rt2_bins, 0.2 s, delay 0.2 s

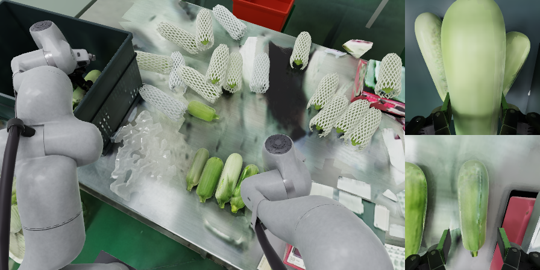R 533 -138 100, 6 -24 -97, 24 -94 24, 71. L 567 746 138, 0 -1 -100, 7 -100 1, 65. Camera 160 -5 1032, 43 20 -88, 42 -91 0

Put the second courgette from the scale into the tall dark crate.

0 127 127 125 128 129 128 47 128 128 128 128 128 128 166
